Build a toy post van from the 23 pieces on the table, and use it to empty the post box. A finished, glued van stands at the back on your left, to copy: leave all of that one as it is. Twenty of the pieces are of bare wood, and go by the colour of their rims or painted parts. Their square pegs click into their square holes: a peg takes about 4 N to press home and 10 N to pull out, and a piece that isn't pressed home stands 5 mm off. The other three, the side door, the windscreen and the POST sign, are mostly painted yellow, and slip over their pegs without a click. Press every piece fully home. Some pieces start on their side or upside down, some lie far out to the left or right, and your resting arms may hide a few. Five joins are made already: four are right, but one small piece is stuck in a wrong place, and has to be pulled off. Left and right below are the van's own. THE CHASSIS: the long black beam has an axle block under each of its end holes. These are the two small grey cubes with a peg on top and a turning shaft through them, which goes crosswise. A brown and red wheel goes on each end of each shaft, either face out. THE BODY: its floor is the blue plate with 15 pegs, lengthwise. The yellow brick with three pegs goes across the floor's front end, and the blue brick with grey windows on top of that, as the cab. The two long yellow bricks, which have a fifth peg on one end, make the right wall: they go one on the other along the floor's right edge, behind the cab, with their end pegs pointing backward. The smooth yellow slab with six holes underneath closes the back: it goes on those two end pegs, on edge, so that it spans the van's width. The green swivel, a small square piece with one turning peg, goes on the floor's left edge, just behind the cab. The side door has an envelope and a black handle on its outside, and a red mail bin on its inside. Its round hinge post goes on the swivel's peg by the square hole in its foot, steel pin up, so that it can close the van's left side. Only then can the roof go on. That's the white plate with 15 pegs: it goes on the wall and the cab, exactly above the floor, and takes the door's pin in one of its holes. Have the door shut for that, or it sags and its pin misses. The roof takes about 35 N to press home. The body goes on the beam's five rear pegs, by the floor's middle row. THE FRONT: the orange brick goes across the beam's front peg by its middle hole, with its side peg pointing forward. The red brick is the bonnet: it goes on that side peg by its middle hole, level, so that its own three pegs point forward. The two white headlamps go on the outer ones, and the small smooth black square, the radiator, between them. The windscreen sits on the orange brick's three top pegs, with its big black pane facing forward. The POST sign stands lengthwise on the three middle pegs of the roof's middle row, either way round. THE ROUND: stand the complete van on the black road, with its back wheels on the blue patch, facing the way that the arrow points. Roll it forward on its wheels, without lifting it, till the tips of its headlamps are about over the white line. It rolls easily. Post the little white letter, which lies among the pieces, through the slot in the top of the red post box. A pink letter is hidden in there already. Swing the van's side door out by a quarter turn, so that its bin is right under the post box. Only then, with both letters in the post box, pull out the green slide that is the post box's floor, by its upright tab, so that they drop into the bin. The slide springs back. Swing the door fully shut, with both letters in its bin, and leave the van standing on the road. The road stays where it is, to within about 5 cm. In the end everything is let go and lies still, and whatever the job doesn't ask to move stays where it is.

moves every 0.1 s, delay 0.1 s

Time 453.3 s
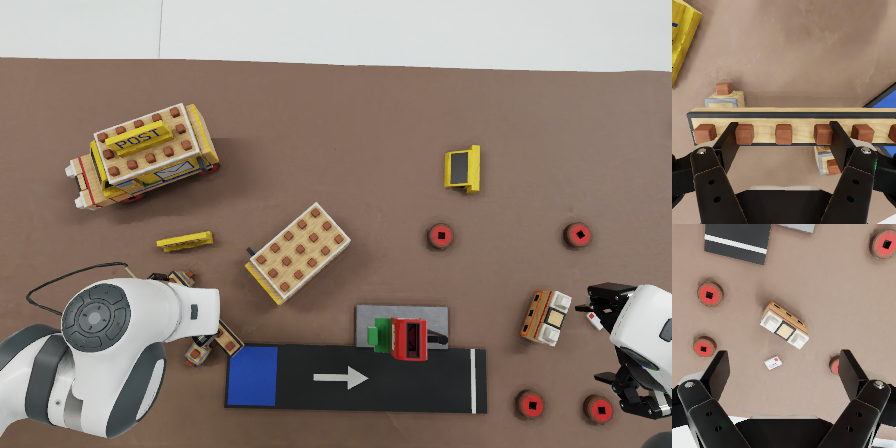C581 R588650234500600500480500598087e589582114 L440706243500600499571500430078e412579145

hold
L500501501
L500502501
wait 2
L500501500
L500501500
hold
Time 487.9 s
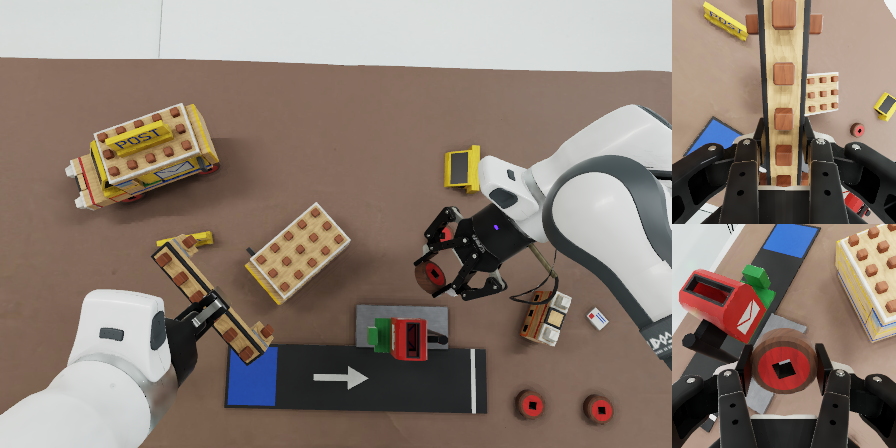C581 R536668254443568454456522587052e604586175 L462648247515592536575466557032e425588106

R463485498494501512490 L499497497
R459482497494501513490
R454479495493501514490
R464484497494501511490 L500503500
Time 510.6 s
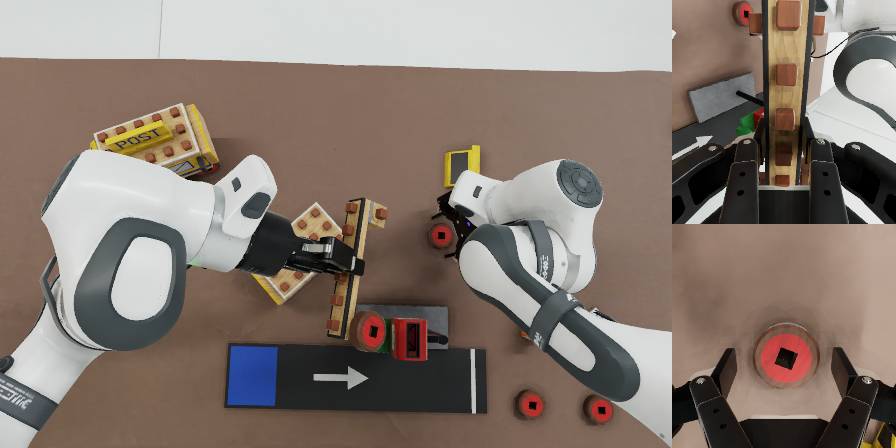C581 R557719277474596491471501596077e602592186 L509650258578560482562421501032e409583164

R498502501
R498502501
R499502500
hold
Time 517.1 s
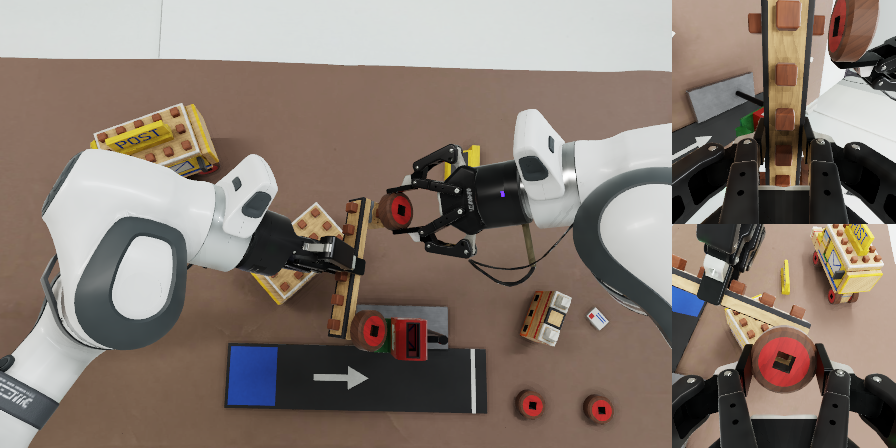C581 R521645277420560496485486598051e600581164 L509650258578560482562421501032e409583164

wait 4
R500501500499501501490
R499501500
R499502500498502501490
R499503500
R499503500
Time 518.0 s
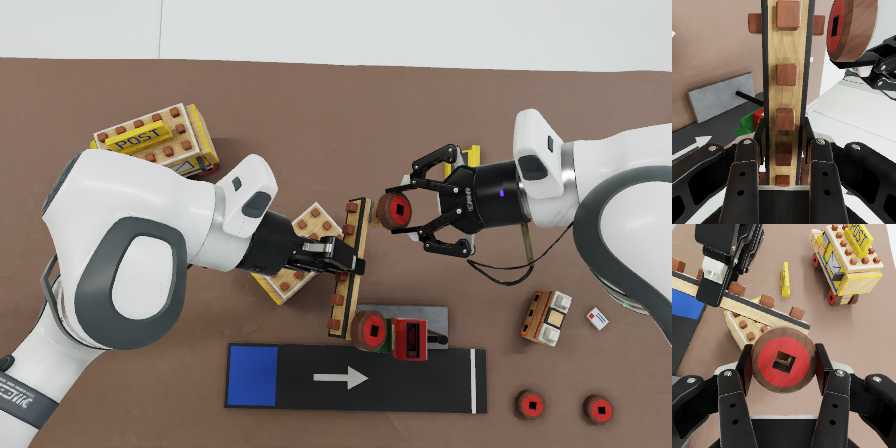C581 R521645277420559496486487598051e600581165 L509650258578560482562421501032e409583164

R500502500
R499502500
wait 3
R499501500
R499501500
R499501500
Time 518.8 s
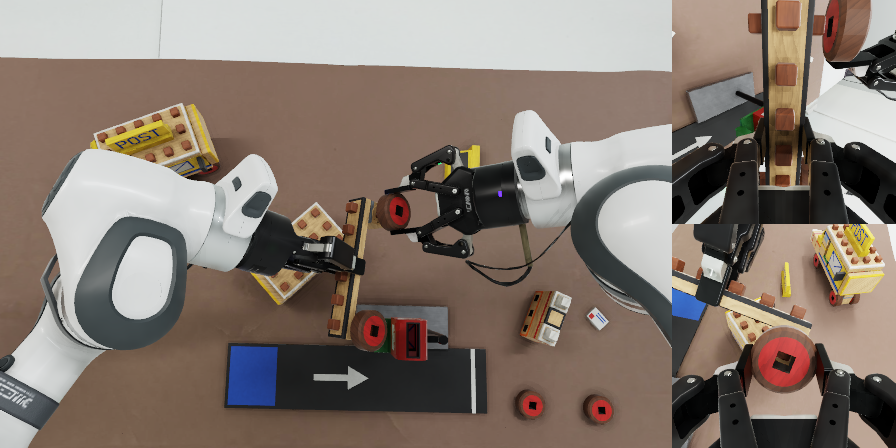C581 R521646277419559496486488598051e600582165 L509650258578560482562421501032e409583164

R499501500
hold
R499500500
R499500499
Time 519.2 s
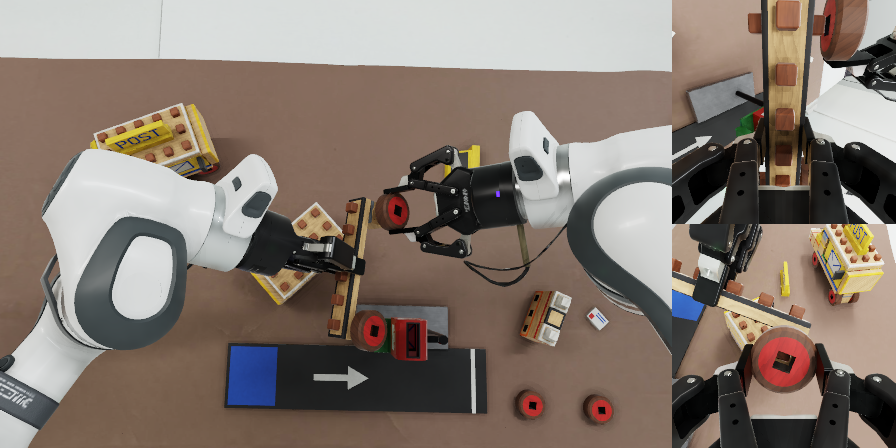C581 R520646277420559496487488598051e600582165 L509650258578560482562421501032e409583164

R499500499
R499501499
hold
hold
R499501500
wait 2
R500501500
hold
R500501500
R499501500
R499502500
R498502500
R498503500
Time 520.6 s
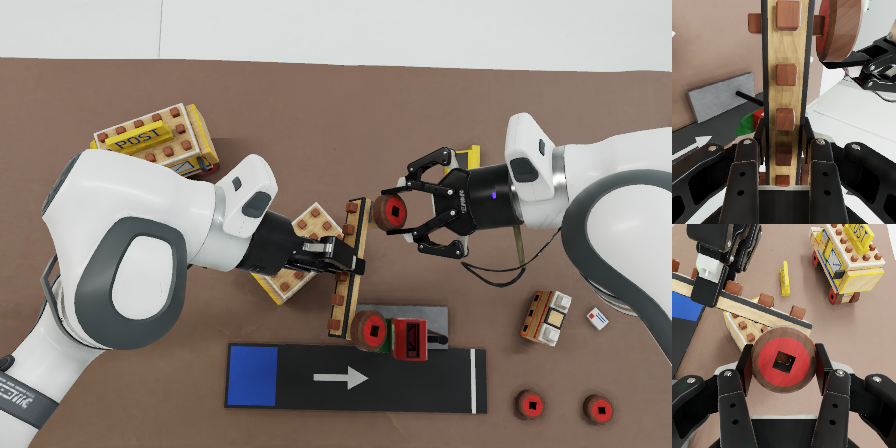C581 R519647277420559497487488598051e600582165 L509650258578560482562421501032e409583164

R497504500
R498503500
R498502500
R499502500
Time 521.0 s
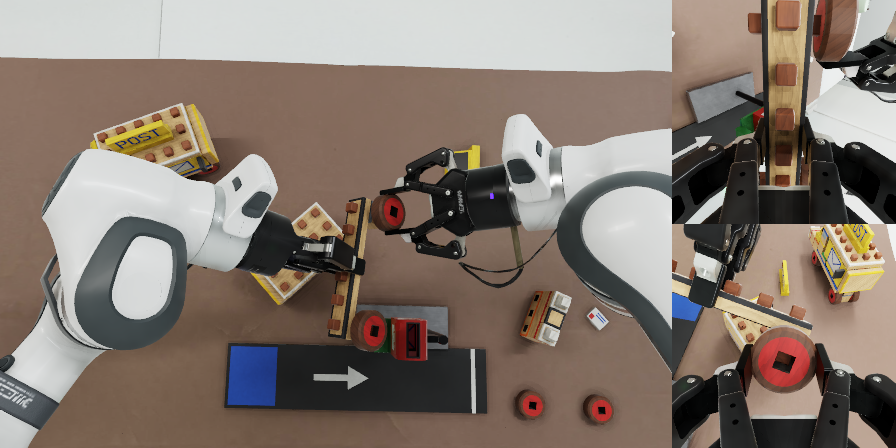C581 R519648277420560497488488599051e600582165 L509650258578560482562421501032e409583164

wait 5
R498503500 L501498500
R497504500 L502497500
R496505499 L503495499501500499490
R496506499 L504494500
R495507499 L505493499
R494509499499499500490 L506491499502501499490
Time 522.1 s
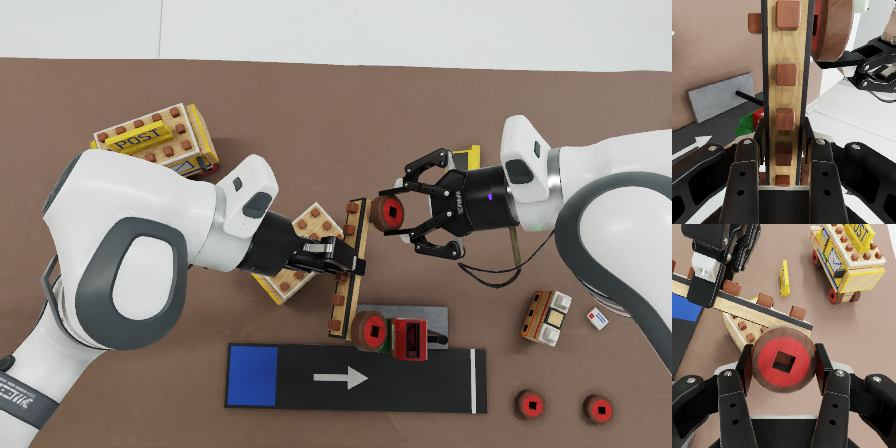C581 R519648277420559497488488599051e600582165 L510650258578560482562421501032e409583164

R493510498 L507490499
R492510498 L508488499503501498490
R492511498 L509487499503501498490
R492511498 L509486499503501498490
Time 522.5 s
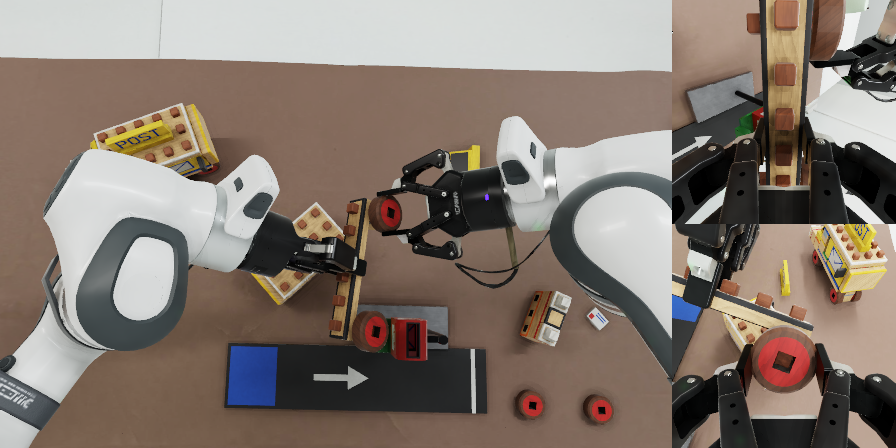C581 R518649277420559497488489599051e600582165 L510649258578560481562421501032e410583164

R491512497 L510484499504501498490
R490513497 L511483499504502498490
R489515497 L512481499504502498490
R489516496499498500490 L513480499505502497490
R489515496 L514479499504502497490
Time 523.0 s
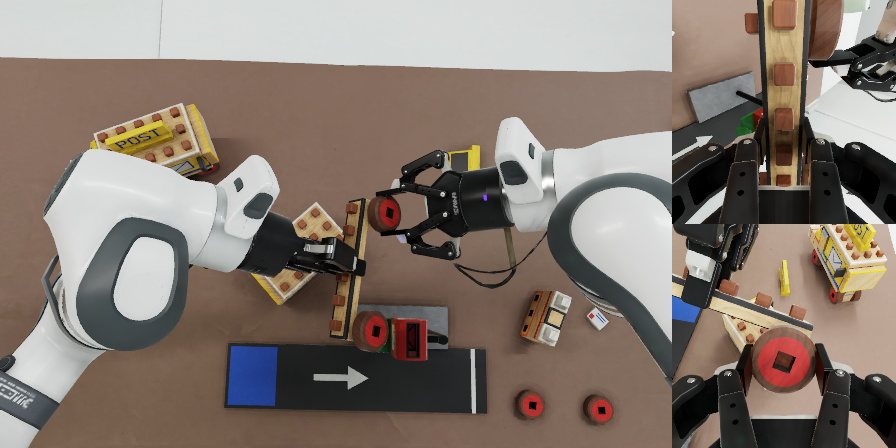C581 R518650277420559497488489599051e600582166 L510650258577561481562422501032e410583164

R490514496 L514479499504502497490
R490514496 L514479499504502497490
R490514496 L514479499504502497490
R490514496 L514479499504501496490
R490513496 L514479499504501496490
R490513496 L514478499504501496490
R490513496 L514478499504501496490
R492510497 L514478499504501496490
R494507498 L514479499504501496490
R497504498500499500490 L514478499504501496490
R499501499 L514479499504501496490
R499501499500500500526 L514479499504501496490
R499502499500500500526 L514479499504501496490
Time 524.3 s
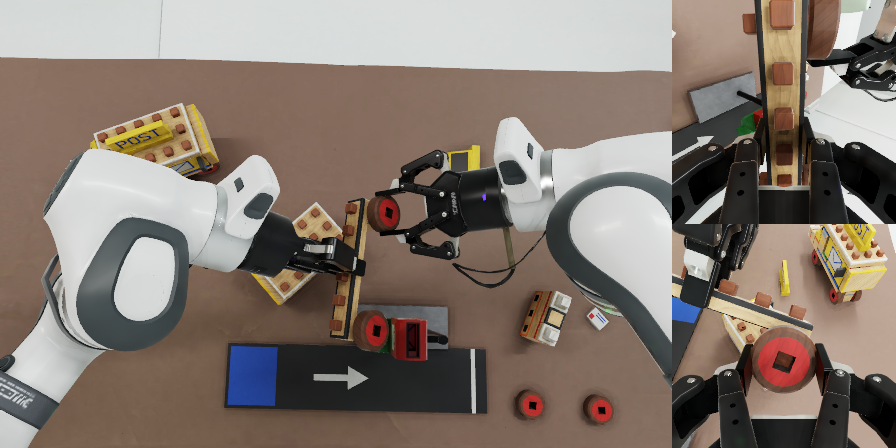C581 R518650277419559497488489599051e600582166 L510650258577561481562422500032e410583164

R499502499500499500526 L514479498504502496490
R499502499500499500520 L512482498503501497490
R500500500500500500508 L505492498
L498501499
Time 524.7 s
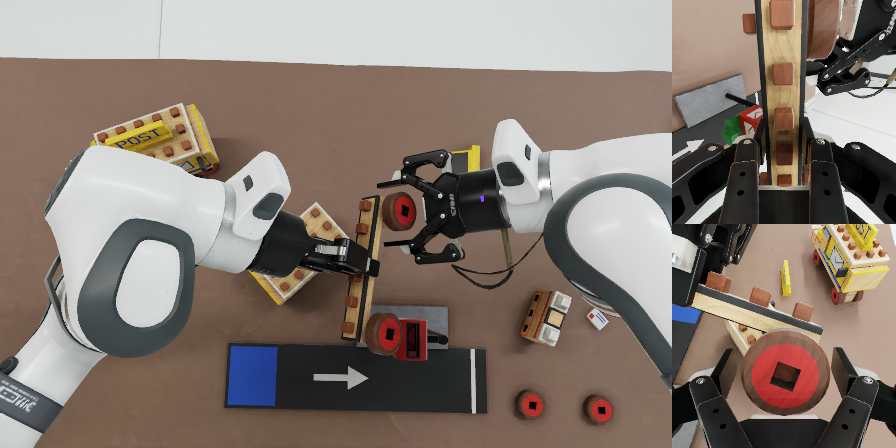C581 R517650276419559496488490599077e599582166 L514644257578559482560420496032e410583163

L495505500
L495505500
L495505500
L495504500
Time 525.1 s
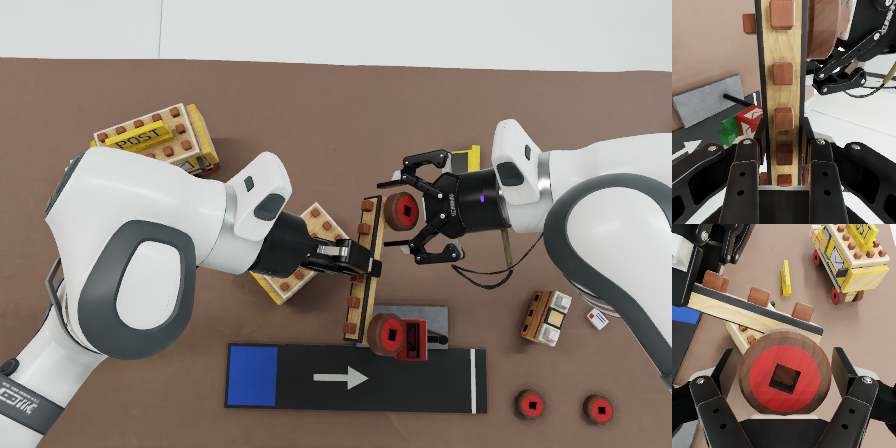C581 R517650276419559496488490599077e599582166 L514644257579559482559420497032e410583163

L497502500
L498500499
hold
hold
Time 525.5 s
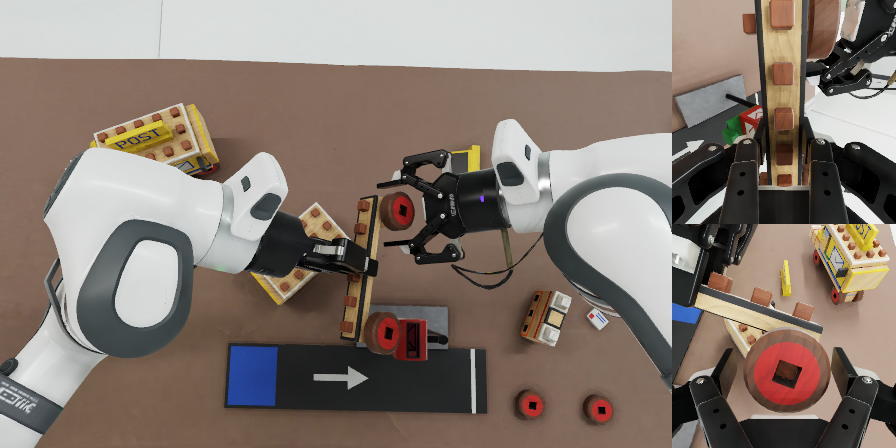C581 R517650276419559496488490599077e599582166 L513645258579559482560420497032e410583163

hold
hold
hold
hold
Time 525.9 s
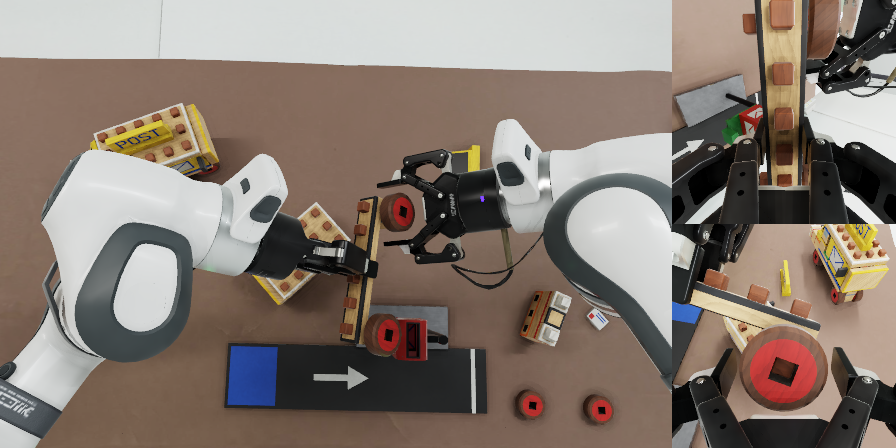C581 R517650276419559497488490599077e600582166 L513644257579559483560420497032e410582162

hold
R508494501 L492506500
R516488501 L485511500
R527479500 L482513498497497501490
R535472498 L482511495493493502490
R536471496 L486507492492492502490
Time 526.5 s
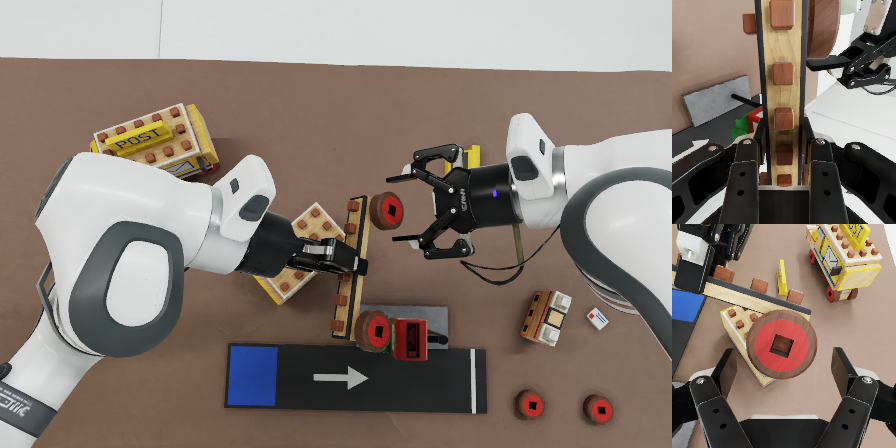C581 R523647278419558498490490599077e601582165 L509648258579559484560420500032e410582161

R540478489498499499500 L489504490490490503490
R542487482497500498500 L492502490488488504490
R544494478495501497500 L493501491487487504490
R544505472491504496500 L494501493486485504490
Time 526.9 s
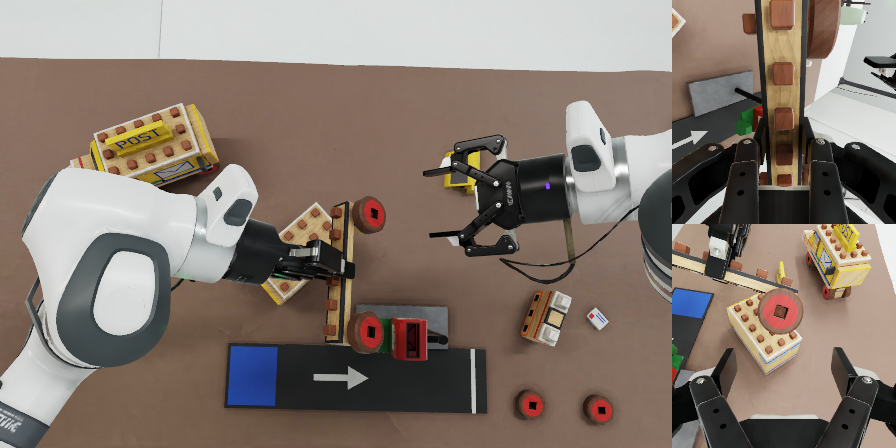C581 R533641278418557498491491599077e602581162 L506649256579559485561421512032e409581158

R543513466487507494500 L494502493485485504490
R537516466486508494500 L495502494487486503490
R536519463483510493500 L495501493486485503490
R537520461480512492500 L494501493484483503490
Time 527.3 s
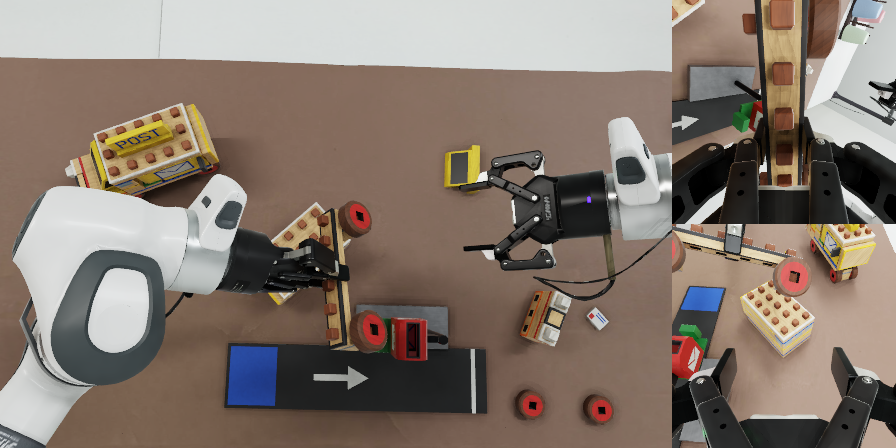C581 R544643273418558497497501600077e603579158 L504650255580559489560425529032e410580154

R529516467484509492500 L495500494487487503490
R529516467483510492500 L495500493486486503490
R530517466481511492500 L496500493484484503490
R533520464479514492500 L495501493482481502490
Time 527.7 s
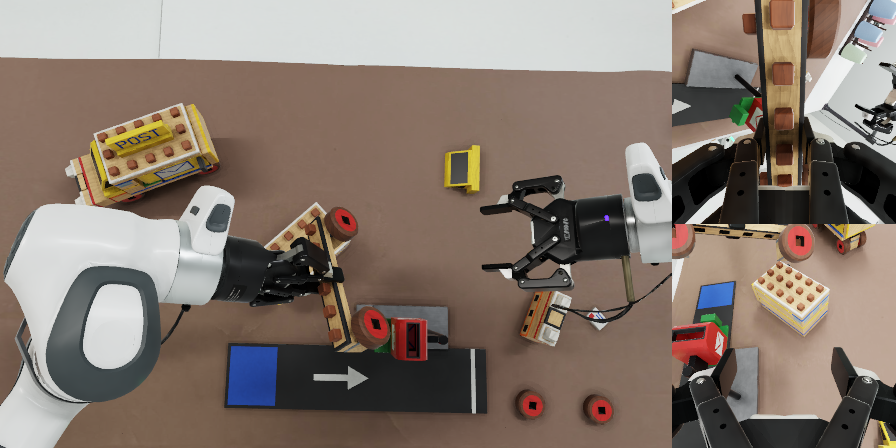C581 R552648267420560496508517598077e602578153 L502651254580560492556432547032e410580150

R536521463478515492500 L495501492481480502490
R536520462477515491500 L495501492481480502490
R534519462477515491500 L495501491481480502490
R532518464477516491500 L495500491481480502490
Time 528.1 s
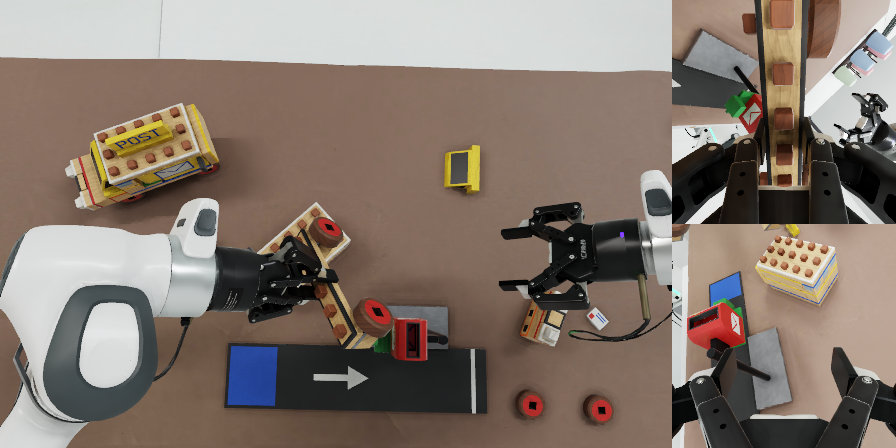C581 R561654260423563495524536590077e602578149 L501652252580559497545442568032e411579146

R531517465478516491500 L495500491481480501490
R531517465478517491500 L496500491481480501490
R531516465478517492500 L496500491480480500490
R531516465478517492500 L497500491480480500490
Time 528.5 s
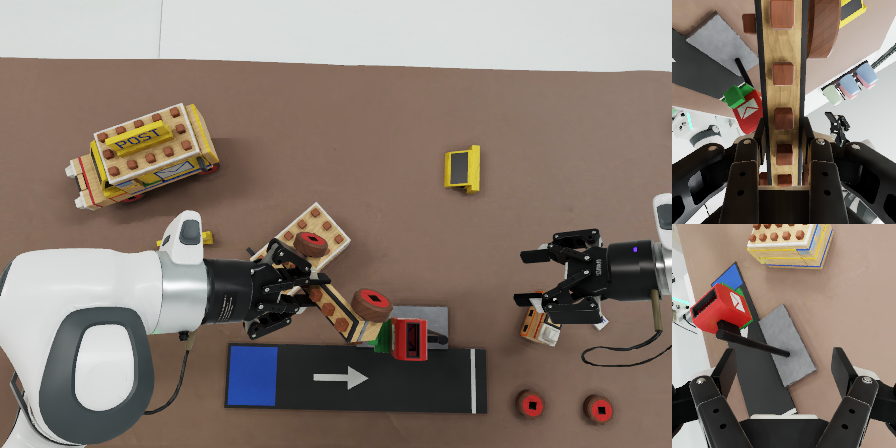C581 R569660254426567494541552575077e601577145 L499652251580559502530456585032e412579140

R530516466478517492500 L497500491480480499490
R530515466478517491500 L498499491481480499490
R529515467479517491500 L498499490481480499490
R529514467479517491500 L499499490481480499490
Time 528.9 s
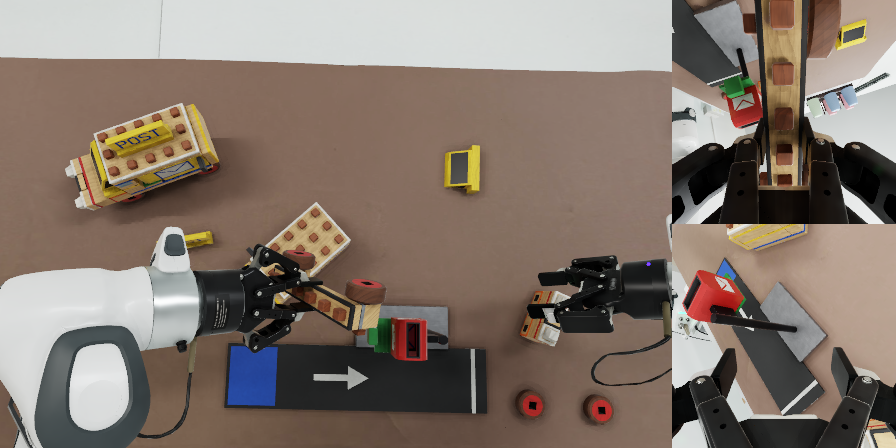C581 R576665248428570493556562555077e600577143 L496653250581559507511473596032e413579135

R528514467479517491500 L499499489480481498490
R528514467479518491500 L500500489480481498490
R528514467479518491500 L500500490480481497490
R529514467480518491500 L500500490481481497490
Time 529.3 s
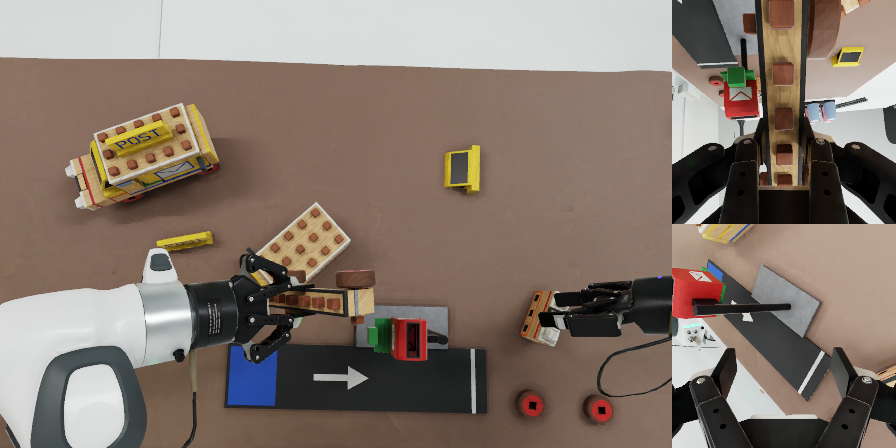C581 R584669243432573492568567530077e599577141 L495654248580558512491492599032e413579130

R529513466480518491500 L500499489481481497490
R529513466480519491500 L500499488481481497490
R528513467480519491500 L500499488481481496490
R528513467480519491500 L501499488481481496490e500504479
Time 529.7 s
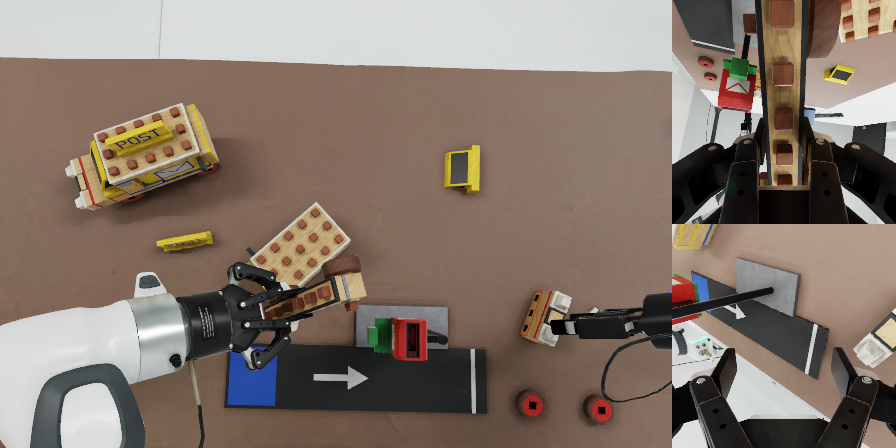C581 R592675236435576491576565500077e599577139 L492655246580557518470513594032e414580125

R528513467481519491500 L501499487481481495490
R528514467481519491500 L501498486480482494490
R529514467481519491500 L501497485480482494490
R529514467482520490500 L499497485481482493490
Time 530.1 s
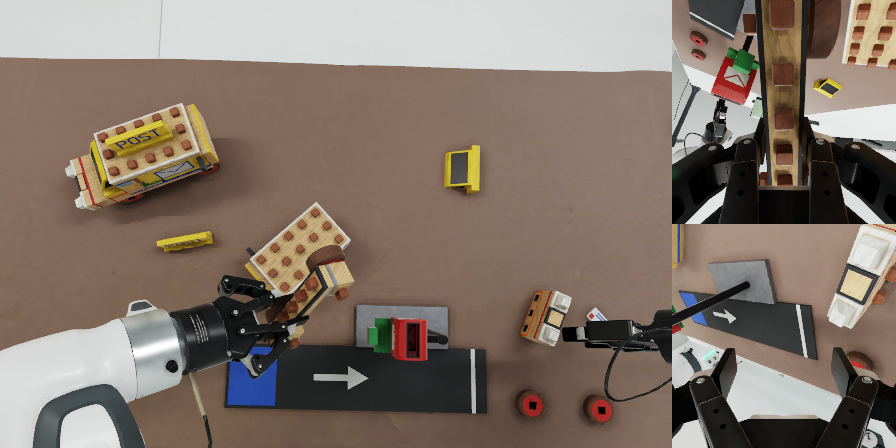C581 R598679231438577489577559477077e598577138 L491656245579557522455529584032e415581120

R530515467482520490500 L499496485481482493490
R530515467482520490500 L498497482483485493490
R531516468483520489500 L497497480486487494490
R532517468483520489500 L500496484490492496490
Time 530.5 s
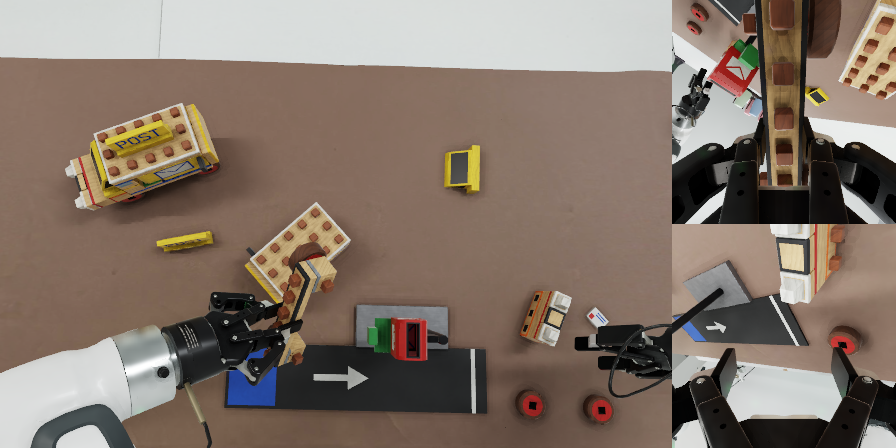C581 R606684224440579487574548452077e597577137 L488657242579556527444546569032e415582115

R533517468483521489500 L503494487494496498490
R534518467484521489500 L506493491496498498490
R535519466484521489500 L508492493497499498490
R536520465484521489500 L509493494497500499490
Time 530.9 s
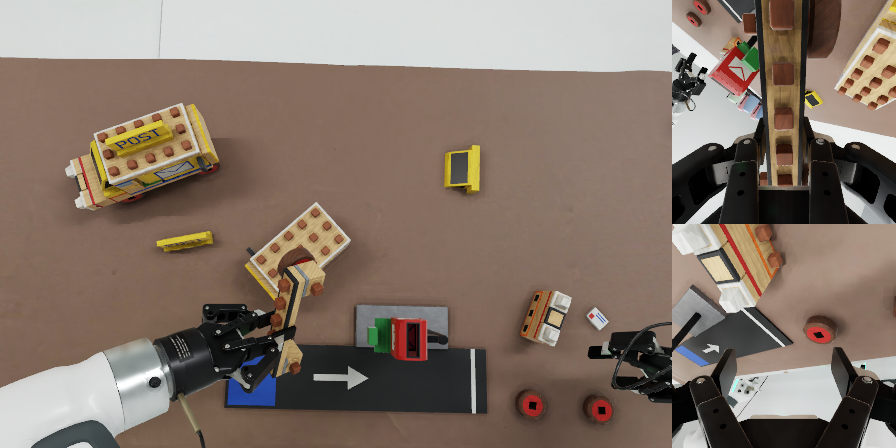C581 R616690217444582486562530428077e597577137 L486657240578555528441550563032e415584111

R537521464484521489500 L509493494
R537522463485520489500 L508493495
R536524463485519490500 L506494497
R529520468488515492500 L503496499
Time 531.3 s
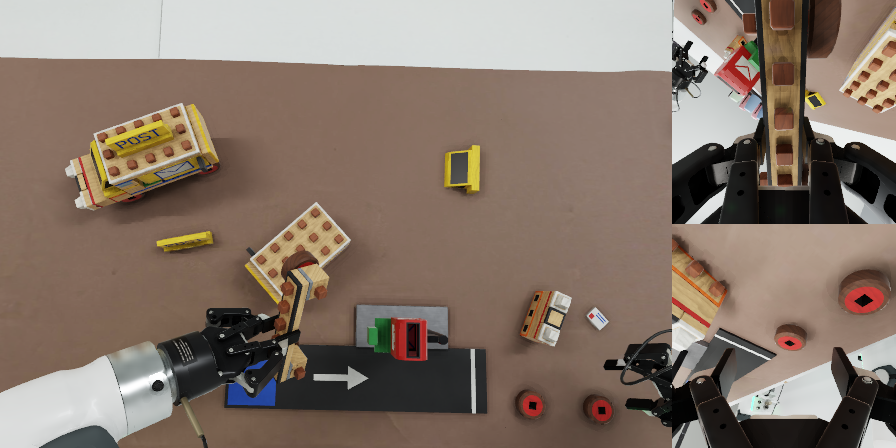C581 R625696210448584486549516415077e597577138 L488656238579555528442552562032e414584110

R525521471490512493500
R522521474492509494500
R520521476493507495500 L499502501
R518520478493506496500 L499502501
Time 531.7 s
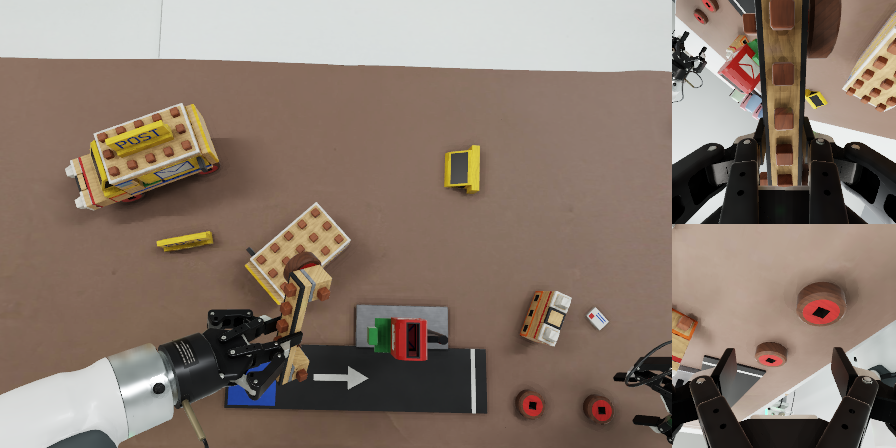C581 R631701203451586486538507408077e598577138 L489655238579555527442552562032e414584110

R515517481494504497500 L500502501
R511515484495502498500
R508514486496501498500
R506513487496500498500
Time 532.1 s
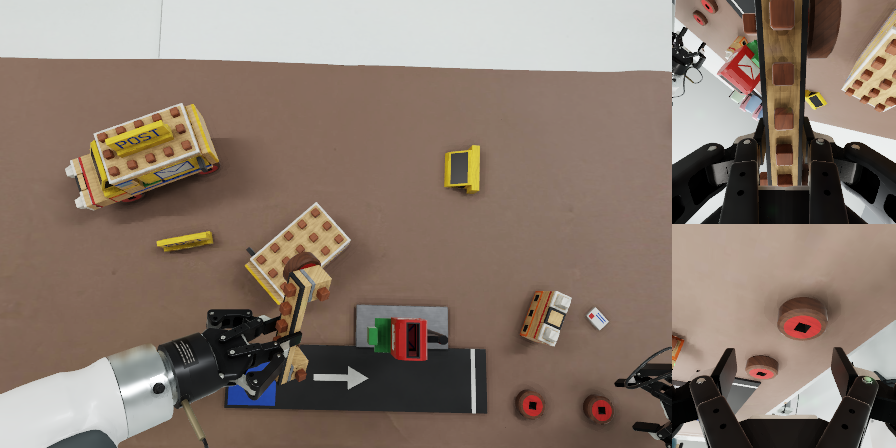C581 R634705200451586486534504406077e599577139 L488655238578556527442552562032e414584110

R505513487496500498500
R504513487497500498500
R504513488497499498500
R504511488497499498500
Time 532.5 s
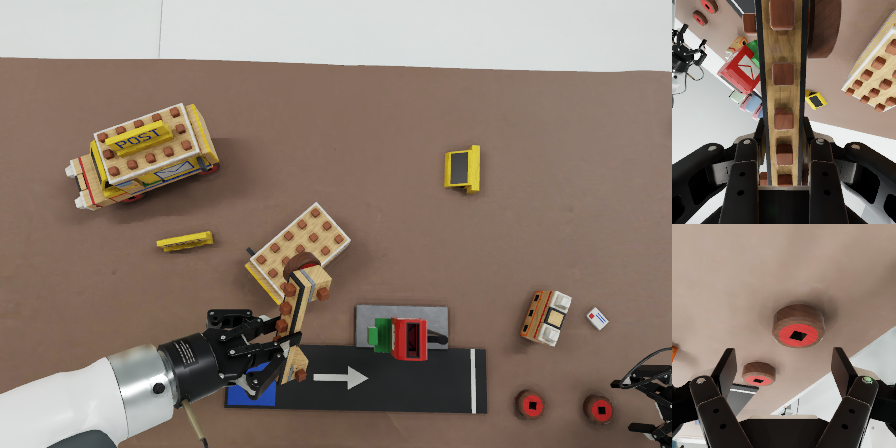C581 R634709199451586486533504406077e600577140 L488655238578556527442552562032e414584110

R504508490497499498500
R505506491497499498500
R505504492497499498500
R505504492497499498500
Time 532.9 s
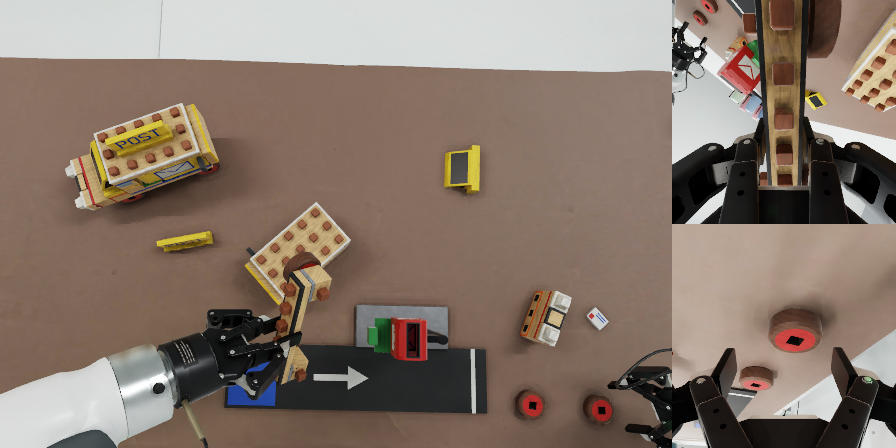C581 R634710198451586486533503406077e601577141 L488655238578556527442552562032e414584110

R505504492497499498500
R504503493
R502502496
R501501498
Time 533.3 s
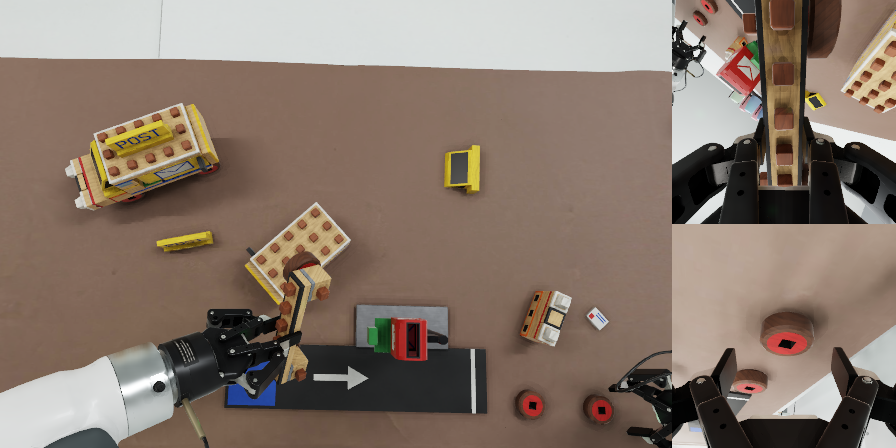C581 R635711196453587484534501406077e601577141 L488656238578556527442552562032e414584110

hold
hold
hold
hold
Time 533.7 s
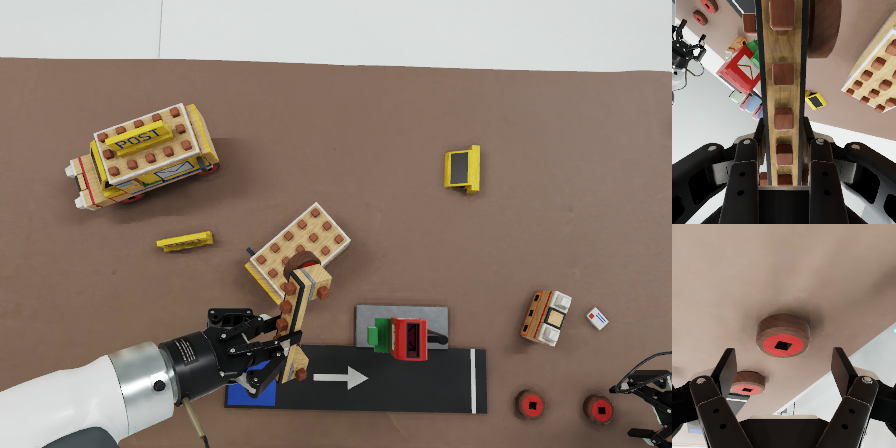C581 R635711196453587483534500406077e601577141 L488656238579556527442552562032e414584110

hold
hold
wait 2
R497506499
R494511498501499501500
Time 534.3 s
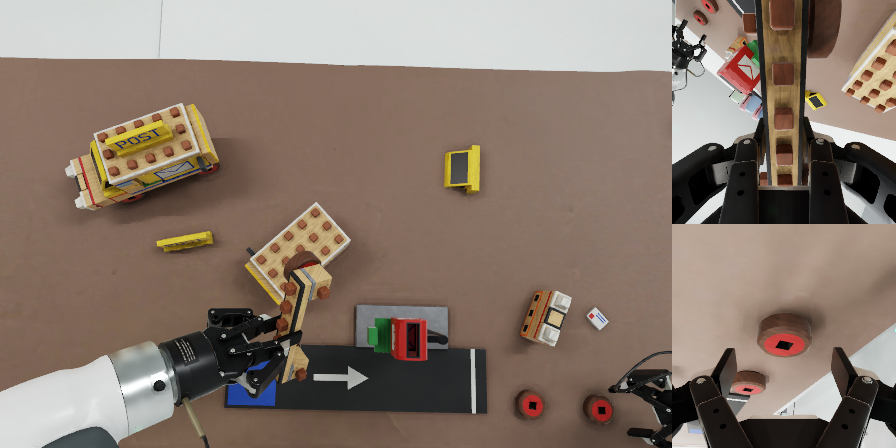C581 R635711196453587483534500406077e601577141 L489656238579556527442552562032e414584110

R492513497
R491513497
R492512499
R492510500501499501500
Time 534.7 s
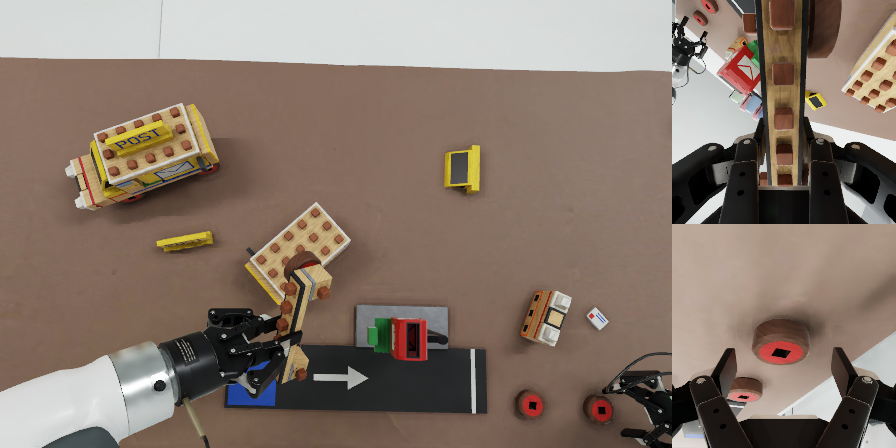C581 R633715195454587482535499406077e602577142 L489656238579556527442552562032e414584110

R493509501
R492508502
R492508502
R493507502
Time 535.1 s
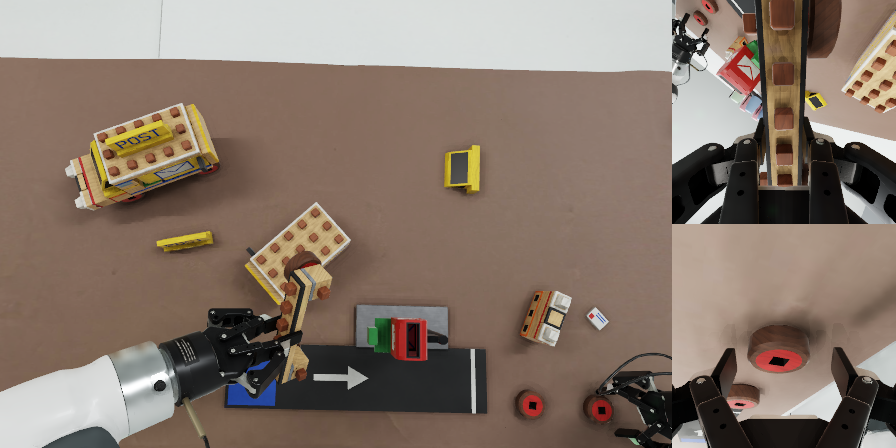C581 R632717194454587481535499406077e603577142 L489656238579556527442552562032e414584110

R494505503
R494503503
R495501504
R495501504
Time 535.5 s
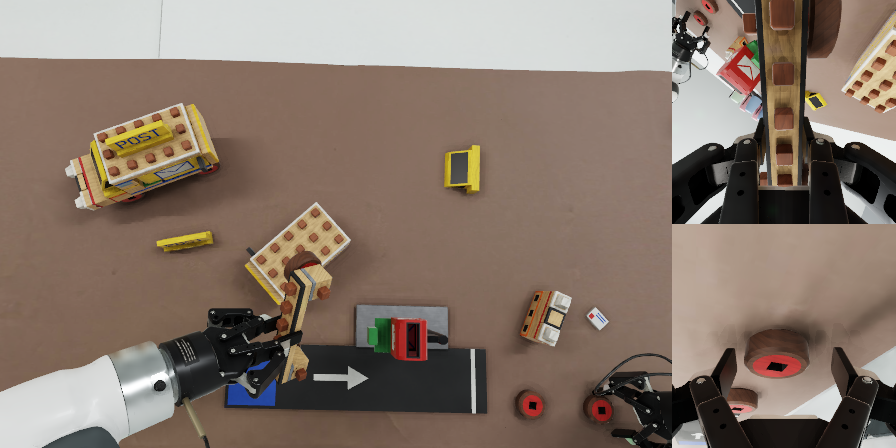C581 R632718193454587481536498407077e604577143 L489656238579556527442552562032e414584110

R495501505
R495501505
R495501505
R496500503
R498500502
hold
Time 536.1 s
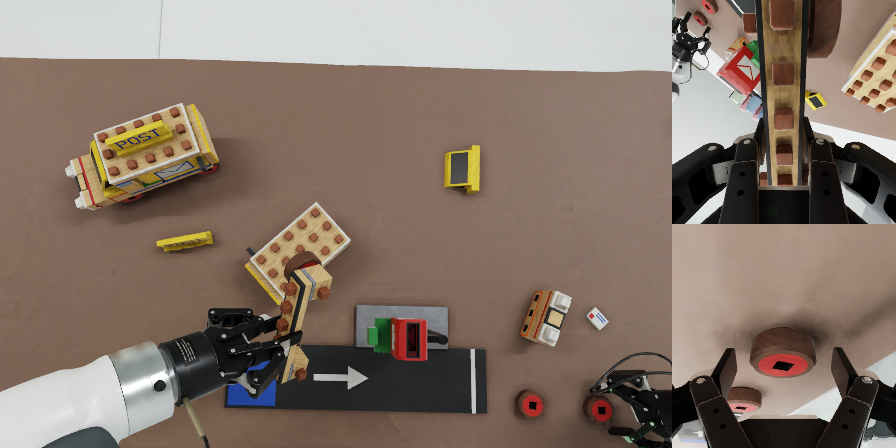C581 R630718194453587482535500406077e604577143 L489656238579556527442552562032e414584110

hold
hold
hold
R501500499500500500460
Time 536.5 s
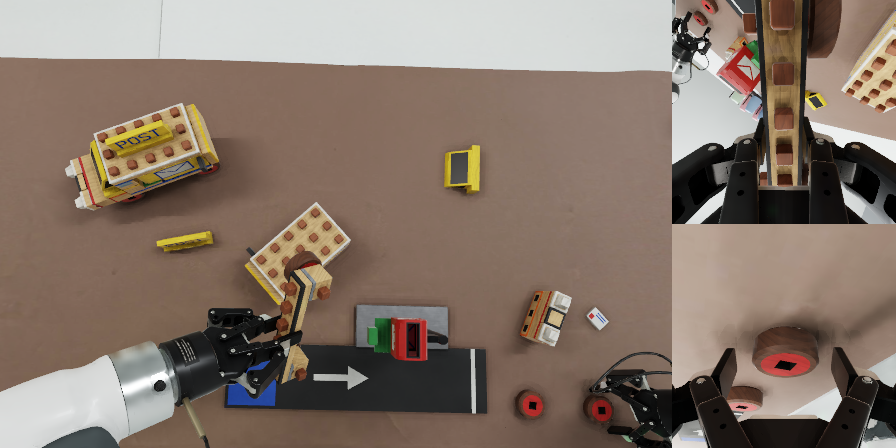C581 R630718195453586483535500407077e604577143 L489656238579556527442552562032e414584110

R501500499500500500460
R501500499500500500460
R501500499500500500460
R501500499500500500460
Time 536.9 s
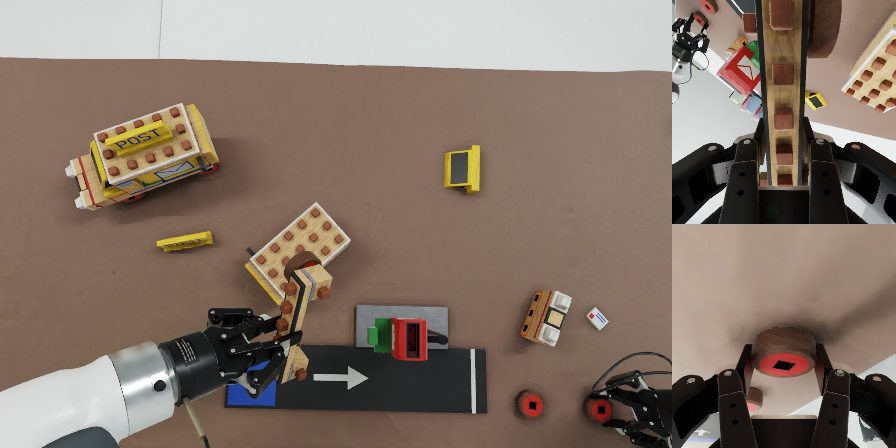C581 R630718195453586483535501407051e604577143 L489656238579556527442552562032e414584110

R501500499500500500460
R501500499500500500460
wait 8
R501491499
R500481499
R490467503
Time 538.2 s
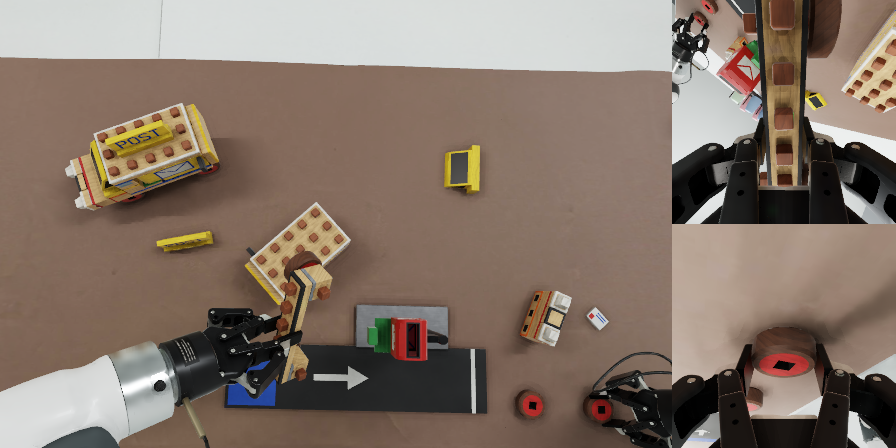C581 R630718195453586483535501406051e603577143 L489656238579556527442552562032e414584110

R481453507501500501490
R465445513503500502490
R453442517505500502490
R443445519506500503490
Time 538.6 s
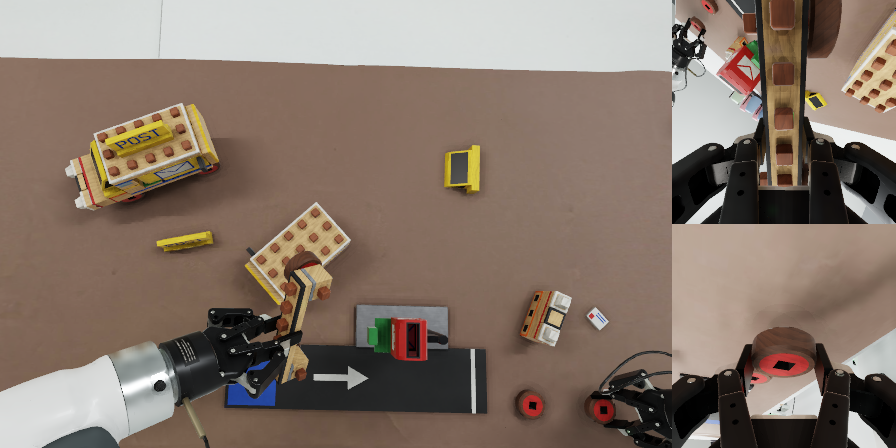C581 R623707198448584485536505407051e596578136 L489656238579556527442552562032e414584110

R438448518507499504490
R442456514507499505490
R447464510507500505490
R452469508506500505490
